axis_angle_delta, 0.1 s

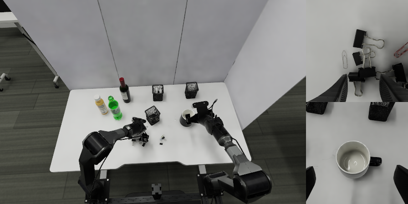R 334 -248 200, 64 12 -75, 18 -98 -1, 99. L 272 103 41, 11 18 -98, -21 -96 -20, 38. Camera -95 -14 1040, 53 0 -85, -3 -100 -2

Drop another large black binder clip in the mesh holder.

right position: 0.0 0.0 0.0; gripper: 9.9
left position: 0.2 -0.2 -1.2; rotation: -0.81 -0.17 0.56 1.1; gripper: 3.9
